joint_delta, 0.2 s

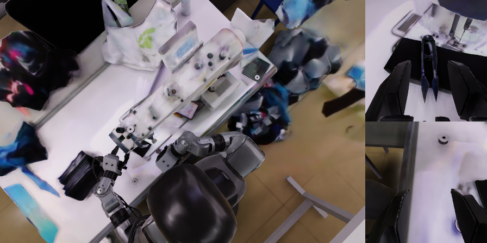R joints -15 -11 50 -37 -30 49 63, 107 84 67, -7 80 -60, 100 8 -1, 41. L joints -6 51 -2 -3 -24 10 -53, 259 157 53, 46 -73 -50, -85 -53 -1, 37. Camera 147 -59 792, 5 -4 -100, -66 -75 0

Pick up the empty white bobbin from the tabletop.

R500500500500500500500501 L543511529505489463479501
